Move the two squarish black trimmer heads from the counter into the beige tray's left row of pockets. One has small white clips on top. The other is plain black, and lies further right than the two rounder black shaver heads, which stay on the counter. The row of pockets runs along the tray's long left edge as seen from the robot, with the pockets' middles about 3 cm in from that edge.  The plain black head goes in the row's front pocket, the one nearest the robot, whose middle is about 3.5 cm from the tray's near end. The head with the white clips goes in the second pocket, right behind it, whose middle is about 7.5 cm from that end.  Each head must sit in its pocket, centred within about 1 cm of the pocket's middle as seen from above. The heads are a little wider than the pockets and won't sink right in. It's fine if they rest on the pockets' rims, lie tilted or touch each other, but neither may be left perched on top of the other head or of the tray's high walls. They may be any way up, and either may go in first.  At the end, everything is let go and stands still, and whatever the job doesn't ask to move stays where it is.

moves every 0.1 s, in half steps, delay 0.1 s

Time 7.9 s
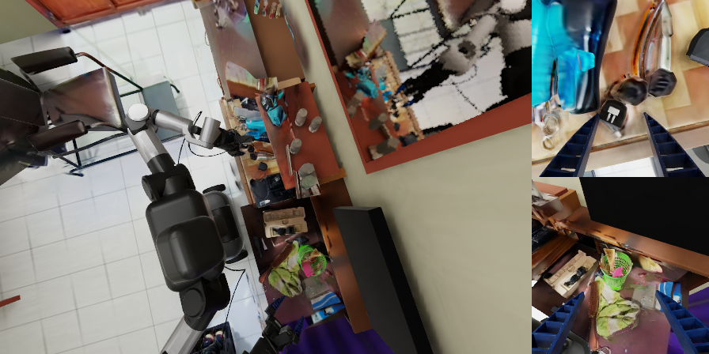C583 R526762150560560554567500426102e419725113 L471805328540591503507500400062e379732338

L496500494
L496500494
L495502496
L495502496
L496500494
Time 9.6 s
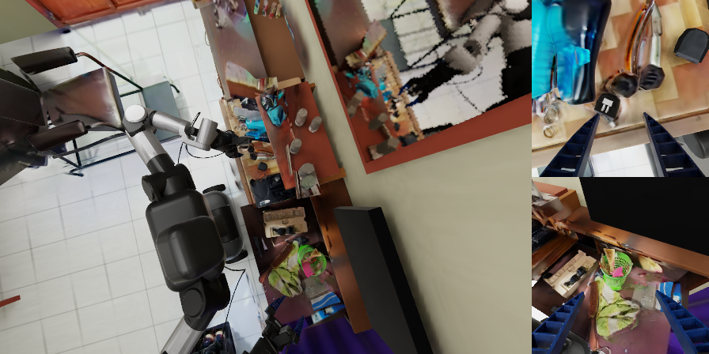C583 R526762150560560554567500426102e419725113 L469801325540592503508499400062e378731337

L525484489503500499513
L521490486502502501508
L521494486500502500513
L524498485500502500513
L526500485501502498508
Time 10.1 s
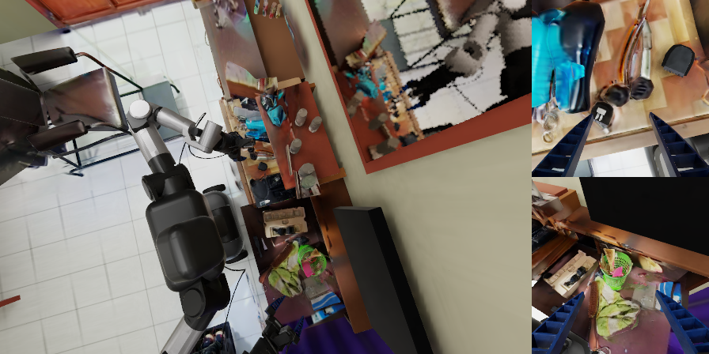C583 R526762150560560554567500426102e419725113 L473799322540592503508500400083e384727341

L527500488503502499512
L525504487500500500510e546472515
L525502489500500500506
L518510495
L515516499
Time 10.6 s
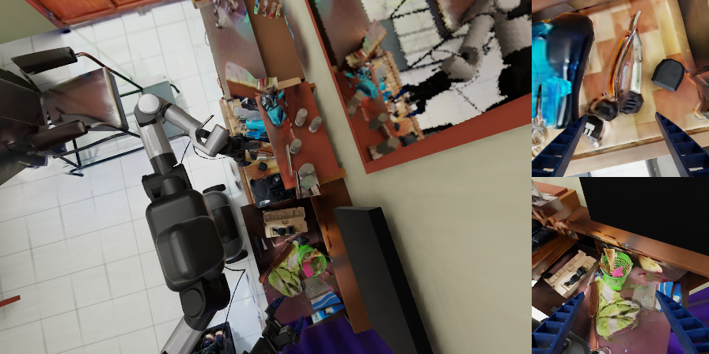C583 R526762150560560554567500426102e419725113 L479800319540592503508500400097e393722344

L509520499
L504518499
L498512499
L494506500
L488504498
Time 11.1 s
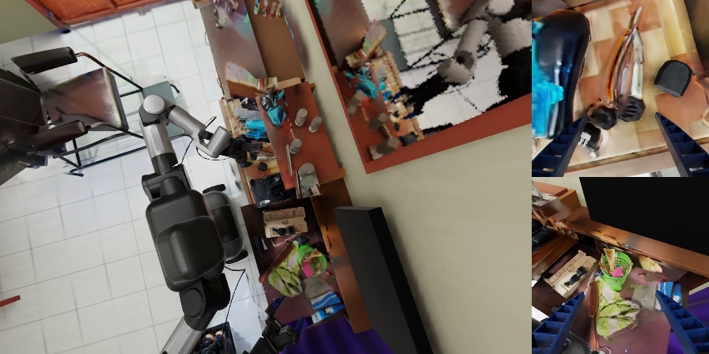C583 R526762150560560554567500426102e419725113 L480804318540591503508500400097e395726345

L485502499
L484500499
L484500499
L490500499
L496498499
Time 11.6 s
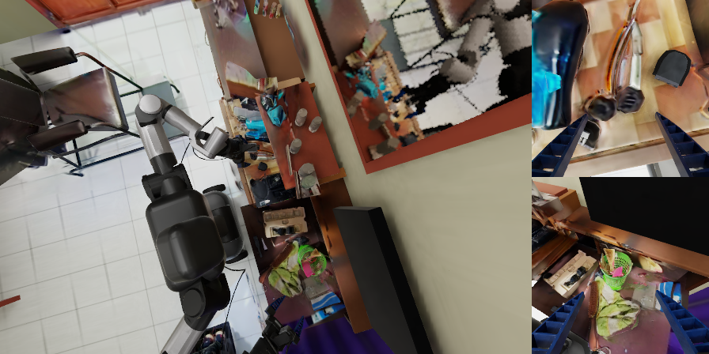C583 R526762150560560554567500426102e419725113 L477804318541591503508500400097e392723344

L500488500
L499480502
L497478510502500501493
L492478516502502501493e477498493
L491482516500500500495e473510491
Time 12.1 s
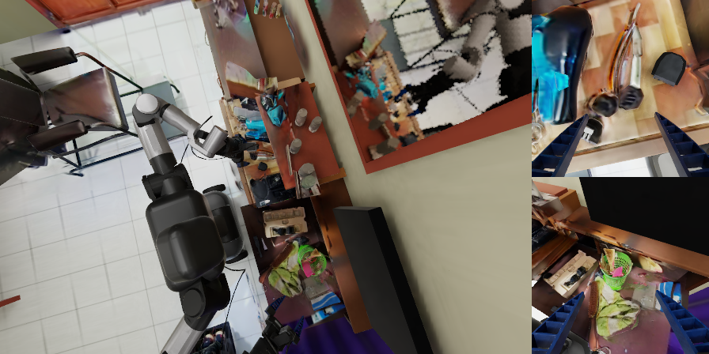C583 R526762150560560554567500426102e419725113 L476800319540591503507501400093e391721344

L490492518499502502488
L487500519500506506488
L487502519499506508493
L491500516500504506500
L491500516500504506485
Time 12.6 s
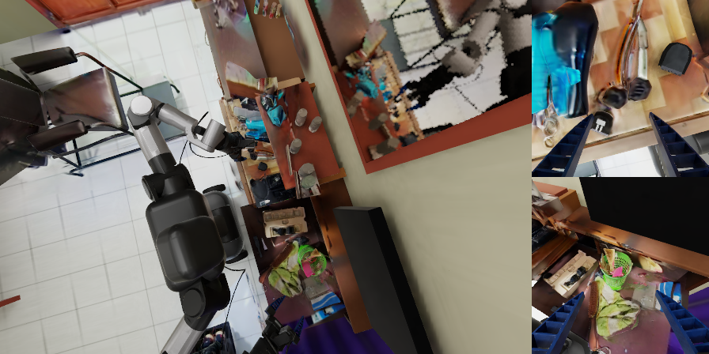C583 R526762150560560554567500426102e419725113 L473799322537593501502501400079e387721342

L489500513500506506485
L491500514500506506491
L494500511501506504500
L494500511501504504500
L492500510501504504500
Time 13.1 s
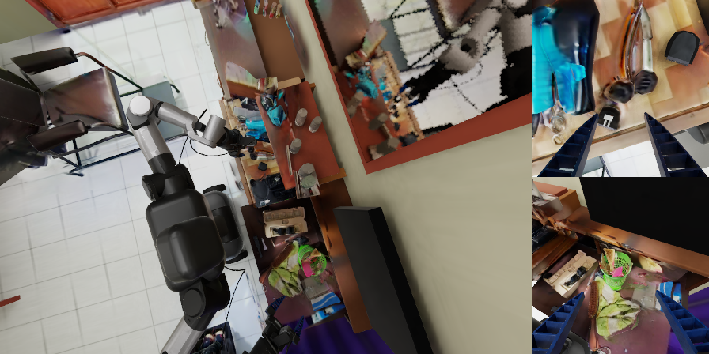C583 R526762150560560554567500426102e419725113 L471799325532595500497501400065e387721342

L494500511501504504500
L495500509499502504488
L496500507499502502488
L496500507501502503493
L496500507
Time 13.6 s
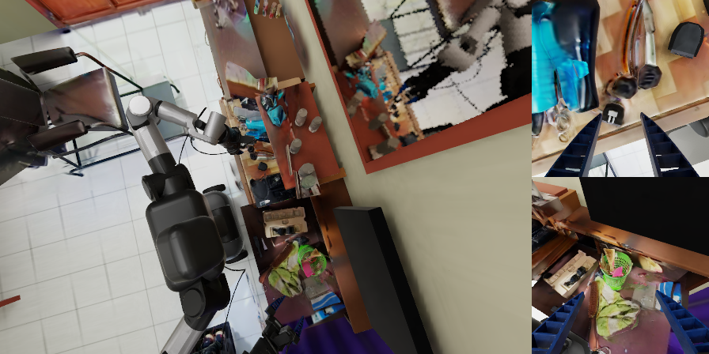C583 R526762150560560554567500426102e419725113 L470799327530596499494501400054e387720342

L496500507499502502500
L496500507499502502500
L496500507499502504500
L496500505
L498498508501502503500
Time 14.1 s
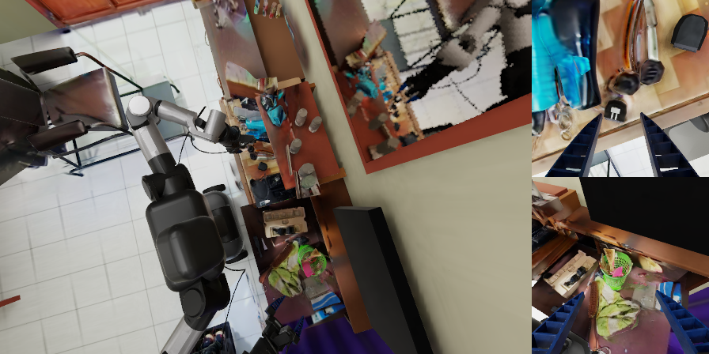C583 R526762150560560554567500426102e419725113 L469799328527596498492500400054e387720342

L498498508
L498500508501502503500
L497500503
hold
hold
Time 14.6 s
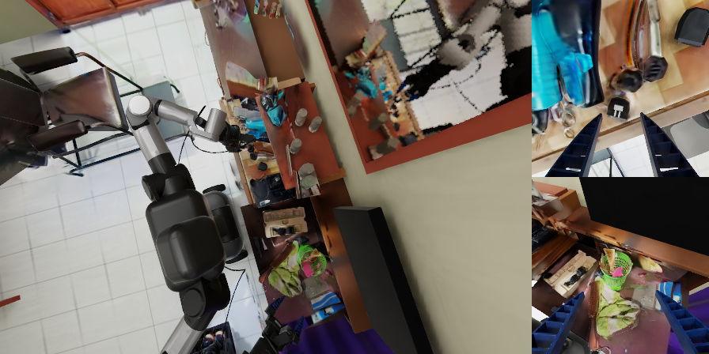C583 R526762150560560554567500426102e419725113 L468799329526597498490501400054e387719342

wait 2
L501506503498502499494
L503510505499502497494
L503512505
L501512504
L501510503
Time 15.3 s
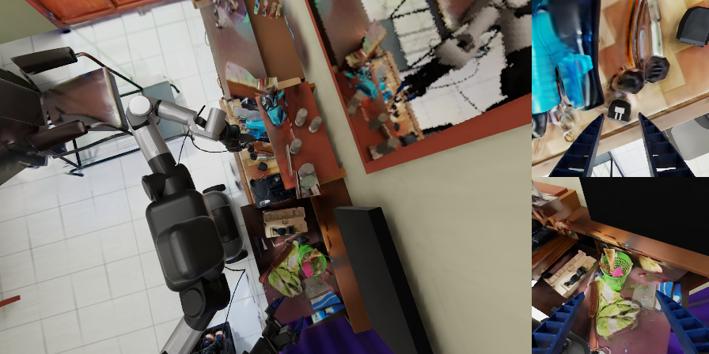C583 R526762150560560554567500426102e419725113 L468801330527596497489500401049e387720342

L503508503
L506508502499500497500
L505506504
L503506503
L504506501
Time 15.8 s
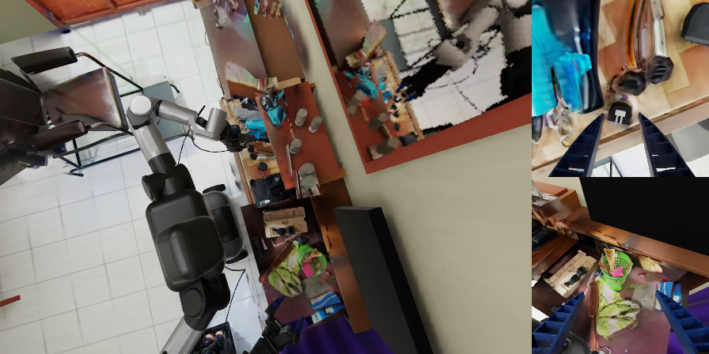C583 R526762150560560554567500426102e419725113 L469803330527596496489499401049e387720342

L504506501
L504504501
L503504503
L503506503
L504506501
